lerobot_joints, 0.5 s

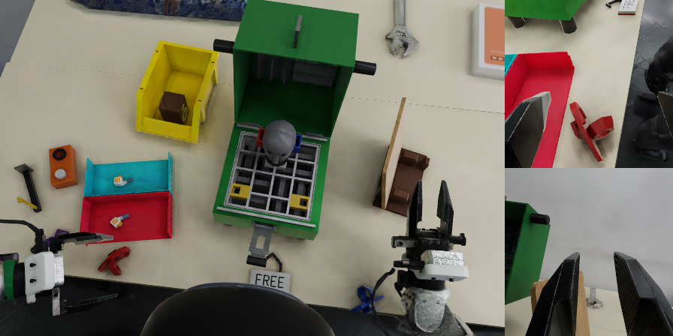R joints -13 -56 39 14 20 -68 -42, 294 -225 176, 84 9 53, 2 -99 15, 22. L joints -28 89 -94 26 -80 -79 -56, 159 231 65, 32 -86 -41, -95 -28 -15, 80. Camera 81 -3 683, 40 4 -92, 11 -99 0
{"right_j1.pos": -12.5, "right_j2.pos": -56.3, "right_j3.pos": 39.0, "right_j4.pos": 13.9, "right_j5.pos": 19.6, "right_j6.pos": -67.8, "right_j7.pos": -42.2, "right_grip.pos": 27, "left_j1.pos": -27.8, "left_j2.pos": 89.2, "left_j3.pos": -93.9, "left_j4.pos": 26.3, "left_j5.pos": -79.8, "left_j6.pos": -78.5, "left_j7.pos": -56.3, "left_grip.pos": 98}

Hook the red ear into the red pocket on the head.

{"right_j1.pos": -12.5, "right_j2.pos": -56.3, "right_j3.pos": 39.0, "right_j4.pos": 13.9, "right_j5.pos": 19.6, "right_j6.pos": -67.8, "right_j7.pos": -42.2, "right_grip.pos": 27, "left_j1.pos": -4.2, "left_j2.pos": 80.5, "left_j3.pos": -80.1, "left_j4.pos": 31.7, "left_j5.pos": -103.6, "left_j6.pos": -79.4, "left_j7.pos": -67.0, "left_grip.pos": 99}
